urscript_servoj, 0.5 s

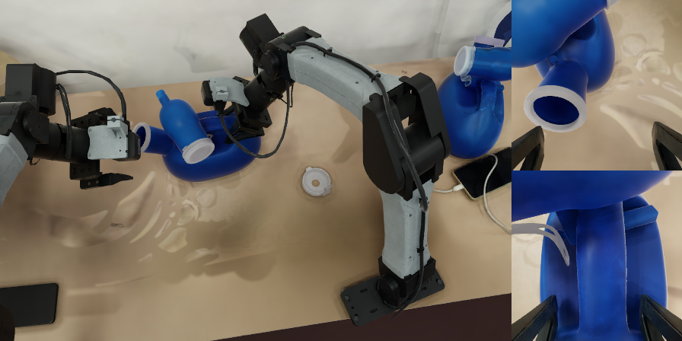R joints 12 119 96 -54 -38 -67, 409 -114 108, 4 64 -77, 99 -10 -3, 65. L joints -18 113 100 -60 33 88, 387 88 160, 6 -59 -81, -92 28 -27, 84. Camera 3 1 803, 38 -17 -91, -36 -93 3
servoj([0.2124, 2.0753, 1.6688, -0.9439, -0.6628, -1.1677]) # right
rq_move(87) # right
servoj([-0.3135, 1.9730, 1.7417, -1.0524, 0.5685, 1.5416]) # left
rq_move(38) # left

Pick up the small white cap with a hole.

servoj([0.1037, 1.9215, 1.6466, -1.1012, -0.5999, -1.1953]) # right
rq_move(70) # right
servoj([-0.3243, 1.6656, 1.3146, -0.5998, 0.7947, 1.3925]) # left
rq_move(37) # left
